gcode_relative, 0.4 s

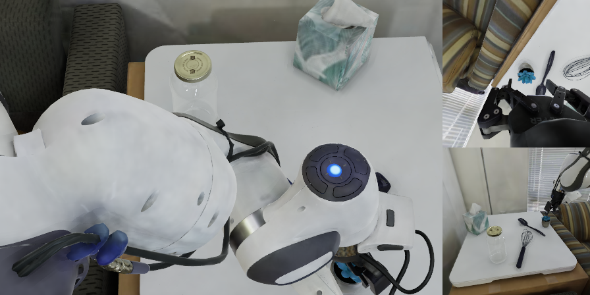R 667 -124 115, 26 0 -97, 0 100 0, 88. Camera 272 -341 1002, 34 46 -82, 81 -59 0

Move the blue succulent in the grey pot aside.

G91 G1 X19.1 Y1.2 Z-40.9
